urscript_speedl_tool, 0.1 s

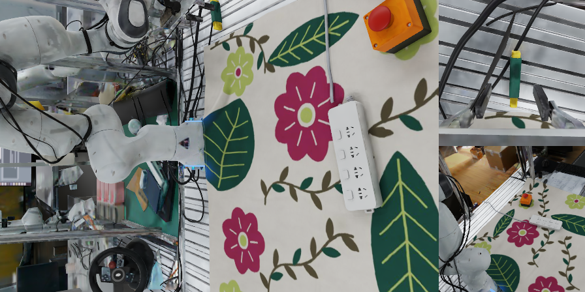R -1001 618 421, -2 100 0, 97 2 25, 61. Camera 673, -83 56 0, 56 83 0

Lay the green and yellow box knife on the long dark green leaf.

speedl(in_tool([-0.004, 0.001, 0.002, 0.00, 0.00, 0.00]), a=5)
rq_move(64)
